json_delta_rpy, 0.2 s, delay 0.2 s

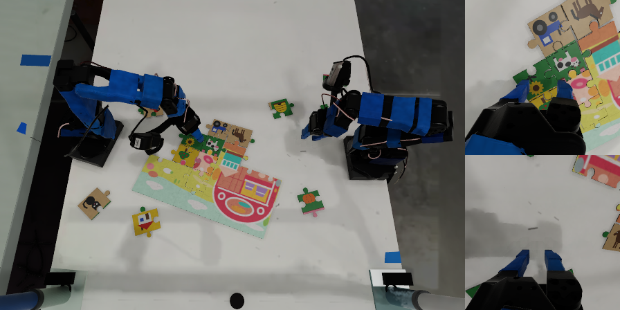R 28 -175 58, 5 20 -98, -3 98 20, 18. L 22 88 42, 2 -18 -98, -69 -71 12, 32. Camera -262 -18 636, 37 2 -93, 8 -100 1

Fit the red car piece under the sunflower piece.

{"right": {"grip": 0.15}, "left": {"position": {"x": 18.9, "y": 20.4, "z": 0.2}, "rotation": {"roll": 0.5, "pitch": 2.2, "yaw": 20.3}, "grip": 0.29}}
